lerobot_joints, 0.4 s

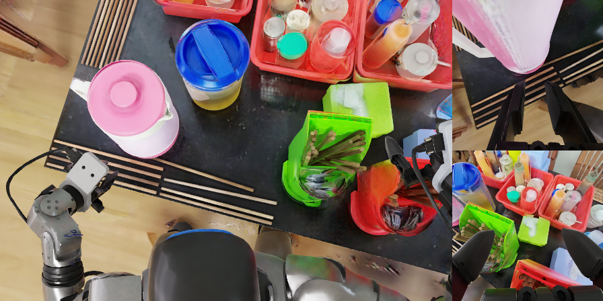R joints 57 -74 -100 -16 77 67 41, 201 -323 336, 78 21 -59, 23 -97 -4, 82. L joints 5 36 21 -38 10 52 -71, 215 192 142, 51 -46 -73, -72 -69 -7, 23. Camera 89 -22 1031, 16 -2 -99, -10 -100 0
{"right_j1.pos": 56.9, "right_j2.pos": -73.8, "right_j3.pos": -100.4, "right_j4.pos": -16.1, "right_j5.pos": 77.2, "right_j6.pos": 66.6, "right_j7.pos": 41.0, "right_grip.pos": 100, "left_j1.pos": 4.9, "left_j2.pos": 35.6, "left_j3.pos": 20.8, "left_j4.pos": -38.4, "left_j5.pos": 9.5, "left_j6.pos": 51.6, "left_j7.pos": -71.1, "left_grip.pos": 29}

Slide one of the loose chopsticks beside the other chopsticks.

{"right_j1.pos": 58.5, "right_j2.pos": -71.7, "right_j3.pos": -102.4, "right_j4.pos": -14.3, "right_j5.pos": 73.3, "right_j6.pos": 66.6, "right_j7.pos": 44.4, "right_grip.pos": 100, "left_j1.pos": -10.1, "left_j2.pos": 43.8, "left_j3.pos": -16.6, "left_j4.pos": -39.5, "left_j5.pos": 21.2, "left_j6.pos": 52.3, "left_j7.pos": -71.1, "left_grip.pos": 28}
